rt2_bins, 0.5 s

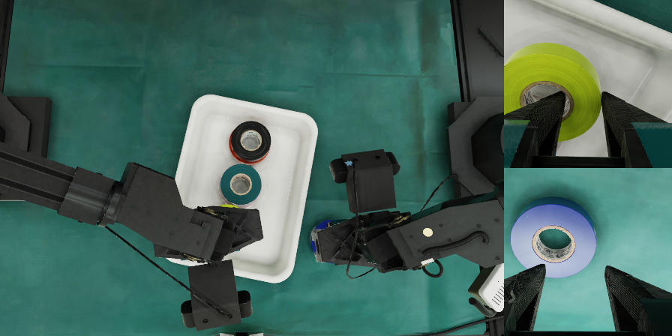R -152 -178 66, -1 1 -100, 15 -99 -2, 42. L -142 49 55, 0 2 -100, -17 99 2, 25. Camera -137 3 676, 16 -3 -99, 1 -100 3

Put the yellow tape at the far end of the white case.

0 127 126 120 128 128 128 90 128 128 115 128 128 128 217
